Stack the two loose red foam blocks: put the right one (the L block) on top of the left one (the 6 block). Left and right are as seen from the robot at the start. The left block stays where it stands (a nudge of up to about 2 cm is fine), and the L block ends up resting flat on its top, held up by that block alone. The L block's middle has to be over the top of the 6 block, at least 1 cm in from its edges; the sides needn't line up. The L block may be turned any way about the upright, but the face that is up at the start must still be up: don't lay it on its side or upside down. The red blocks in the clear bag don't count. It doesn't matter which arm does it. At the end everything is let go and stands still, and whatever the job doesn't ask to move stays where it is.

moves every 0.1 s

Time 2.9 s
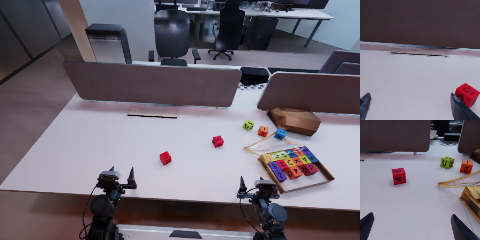C546 R588677329502514599600499498089 L440671336506504600600493494089

R497501509497499499500
R495501518494498499500
R492495529493497499500
R491489536494496498500
R489491539493495498500
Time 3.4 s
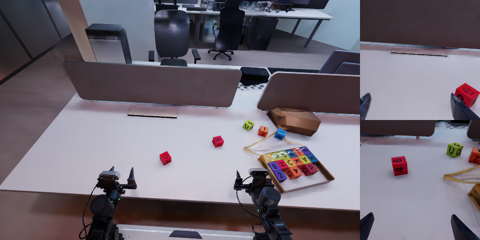C546 R585680340499532595600498502089 L440671336506504600600493494089

R489493539492494498500
R488495538491494498500
R488497538491494498500
R489500537489495498500
R489503536488495497500
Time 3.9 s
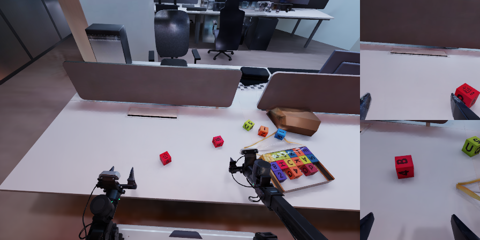C546 R581680358493548587599497510089 L440671336506504600600493494089

R489505535488495497500
R488506534488494498500
R488507534487494498500
R488507534487494498500
R488509533487494498500
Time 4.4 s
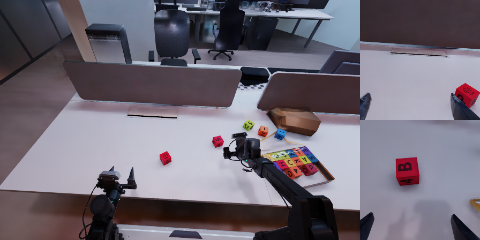C546 R577684376488565575598497518089 L440671336506504600600493494089

R488510531487494498500
R492507518491496498500
R493507514492496498500
R493508517492496499500
R492508519493496499500
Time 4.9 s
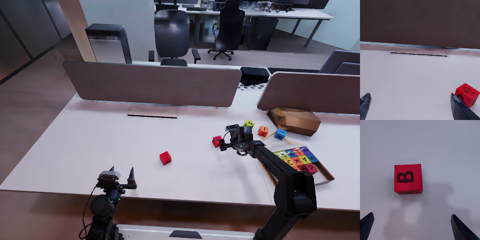C546 R574688387485576564597498524089 L440671336506504600600493494089

R494505509495498499500
R495504506496498499500
R496504507496498499500
R497506508496498499500
R497505505496498500500
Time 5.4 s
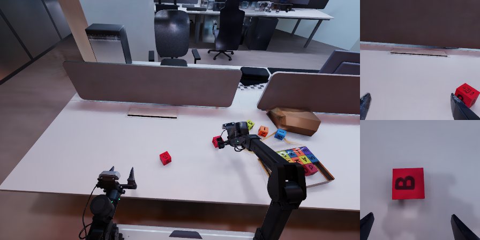C546 R573692391485580558596499527089 L440671336506504600600493494089

R497503505497498500500
R497502505497498500500
R497503505497498500500
R497503504497498500500
R497501502
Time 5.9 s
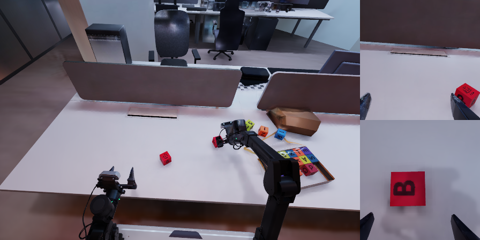C546 R572695394484583554596500528089 L440671336506504600600493494089

R498499500
R498497500
R498497500
R498498500
R498498500
R499498500
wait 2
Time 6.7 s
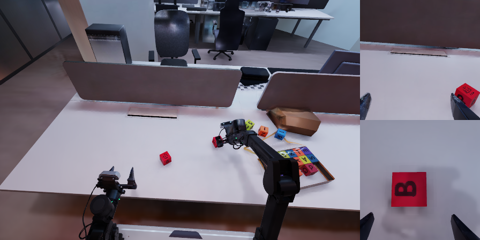C546 R572694394483583553596500529089 L440671336506504600600493494089

hold
R496505503
R493512506
R491520511
R493522514501500500500
R495519515
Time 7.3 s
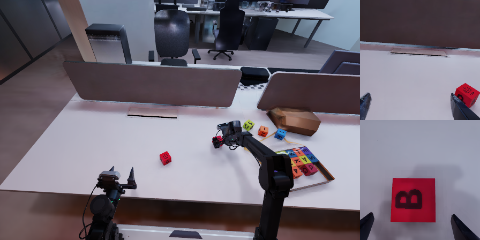C546 R569702397482583552595501531089 L440671336506504600600493494089

R498510510
R498507509
R498507509
R498509508
R499508507
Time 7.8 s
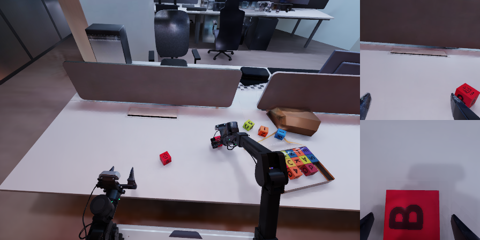C546 R567707400482583553595501531089 L440671336506504600600493494089

R500506507
R500506507
R499506506
R499506506
R500504505
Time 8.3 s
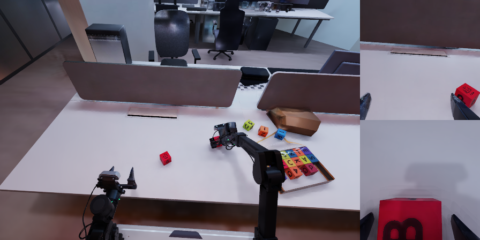C546 R567710402482583553595501531089 L440671336506504600600493494089

R501501503501500499460
R501500502501500499460
R501499502501501499460
R501500502501501500460
R501500502501501500460
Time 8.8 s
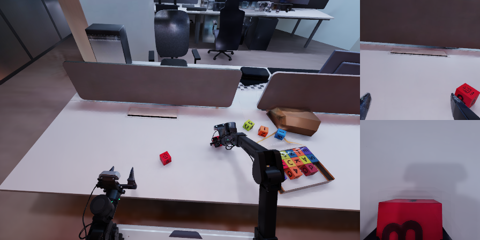C546 R567710403483583553595500531044 L440671336506504600600493494089

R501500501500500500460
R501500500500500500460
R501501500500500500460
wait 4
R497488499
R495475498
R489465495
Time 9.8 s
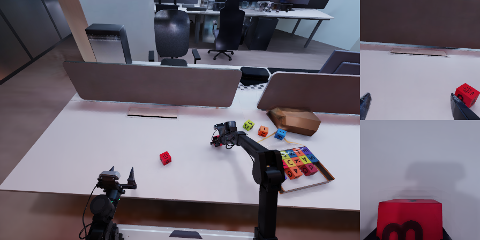C546 R566706403483583553595500531044 L440671336506504600600493494089

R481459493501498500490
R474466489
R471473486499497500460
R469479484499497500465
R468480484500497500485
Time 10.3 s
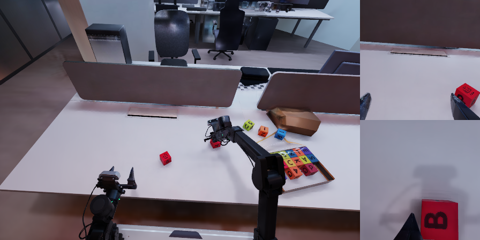C546 R553694398480583552593500536000 L440671336506504600600493494089

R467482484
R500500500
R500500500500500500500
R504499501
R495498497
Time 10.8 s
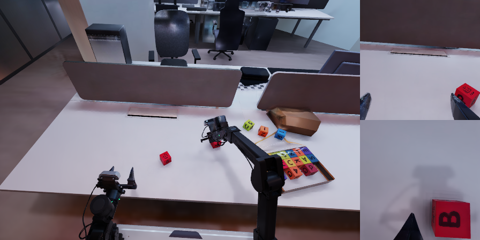C546 R549692397480583552593499537000 L440671336506504600600493494089

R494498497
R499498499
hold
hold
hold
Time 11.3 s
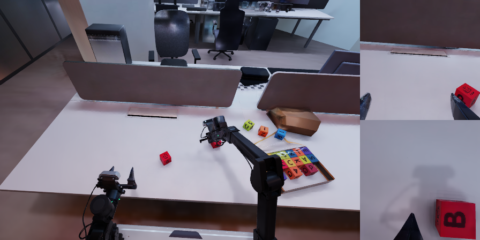C546 R548692396480583552593500537000 L440671336506504600600493494089

hold
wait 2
R507499502500501500540
R513499504500502500540
R519500506500502500540
R519500506501502500540
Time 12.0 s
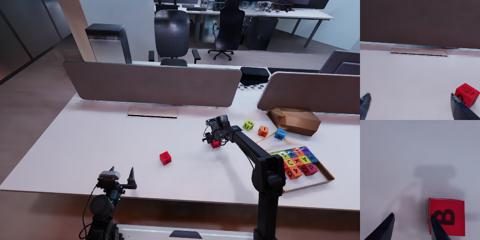C546 R552692398480583552594500535050 L440671336506504600600493494089

R517501505501501500540
R517502505501501500531
R516503505501501500515
R516504505501501500505
R514508505
